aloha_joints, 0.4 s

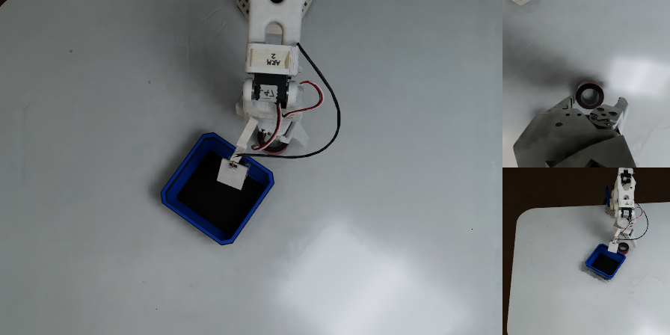R joints 8 -2 18 75 69, 182 -18 41, -4 -1 -100, 52 85 -3, 57. Camera 350 -40 688, -18 -1 -98, 7 100 -3
[0.137, -0.029, 0.322, 1.317, 1.209, 0.50]

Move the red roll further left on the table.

[0.160, -0.037, 0.330, 1.310, 1.214, 0.51]
